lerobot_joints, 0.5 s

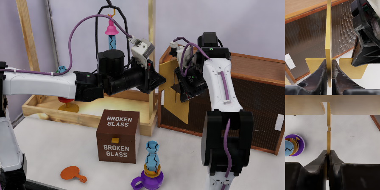R joints 16 85 96 -61 -24 -28, 325 -153 293, 43 56 -71, 79 -61 0, 4. L joints -59 88 75 12 -22 0, 312 -84 358, 80 -60 -3, -60 -80 1, 4. Camera -545 -301 884, 79 26 -55, 31 -95 0
{"right_j1.pos": 15.6, "right_j2.pos": 85.4, "right_j3.pos": 95.6, "right_j4.pos": -61.0, "right_j5.pos": -24.5, "right_j6.pos": -27.6, "right_grip.pos": 4, "left_j1.pos": -58.8, "left_j2.pos": 88.2, "left_j3.pos": 74.9, "left_j4.pos": 12.1, "left_j5.pos": -21.6, "left_j6.pos": -0.5, "left_grip.pos": 4}

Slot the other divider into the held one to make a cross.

{"right_j1.pos": 15.6, "right_j2.pos": 85.4, "right_j3.pos": 95.6, "right_j4.pos": -61.0, "right_j5.pos": -24.5, "right_j6.pos": -27.6, "right_grip.pos": 0, "left_j1.pos": -60.3, "left_j2.pos": 89.6, "left_j3.pos": 75.2, "left_j4.pos": 11.4, "left_j5.pos": -22.5, "left_j6.pos": -1.2, "left_grip.pos": 0}
